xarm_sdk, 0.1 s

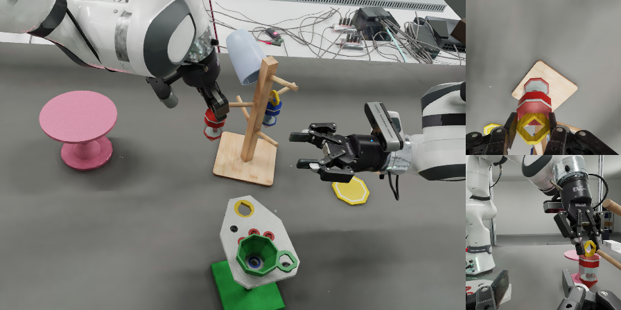R 350 -72 241, 4 100 2, 100 -4 -1, 64. L 468 78 239, 13 -36 -93, 92 38 -2, 38. Camera -116 197 787, 63 -19 -75, -13 -98 14
right.set_servo_cartesian([350.0, -71.7, 241.0, -15.6, -88.5, -76.9])
right.set_gripper_position(639)
left.set_servo_cartesian([468.3, 77.7, 238.9, -178.9, 22.2, 112.9])
left.set_gripper_position(379)

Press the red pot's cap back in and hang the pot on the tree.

right.set_servo_cartesian([350.1, -71.7, 241.0, -14.3, -88.5, -78.1])
right.set_gripper_position(640)
left.set_servo_cartesian([471.4, 71.4, 239.6, -179.1, 21.8, 112.7])
left.set_gripper_position(2)
